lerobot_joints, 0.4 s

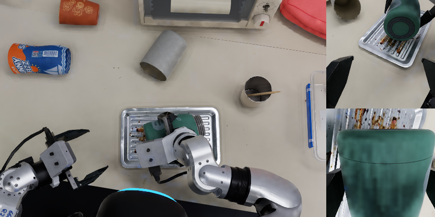R joints -61 -40 62 -33 -23 58 63, 253 -5 42, 29 37 -88, 82 38 43, 78. L joints 24 42 26 -44 -35 27 -42, 189 136 88, 57 -72 -40, -79 -62 -1, 81. Camera 86 -23 940, 24 4 -97, 16 -99 0
{"right_j1.pos": -60.5, "right_j2.pos": -39.7, "right_j3.pos": 62.1, "right_j4.pos": -33.2, "right_j5.pos": -22.9, "right_j6.pos": 58.5, "right_j7.pos": 62.8, "right_grip.pos": 96, "left_j1.pos": 23.8, "left_j2.pos": 42.4, "left_j3.pos": 25.8, "left_j4.pos": -44.4, "left_j5.pos": -34.6, "left_j6.pos": 26.9, "left_j7.pos": -41.7, "left_grip.pos": 99}

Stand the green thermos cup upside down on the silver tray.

{"right_j1.pos": -45.2, "right_j2.pos": -43.1, "right_j3.pos": 37.4, "right_j4.pos": -38.5, "right_j5.pos": -10.4, "right_j6.pos": 49.1, "right_j7.pos": 57.9, "right_grip.pos": 45, "left_j1.pos": 23.8, "left_j2.pos": 42.4, "left_j3.pos": 25.8, "left_j4.pos": -44.4, "left_j5.pos": -34.6, "left_j6.pos": 26.9, "left_j7.pos": -41.7, "left_grip.pos": 100}
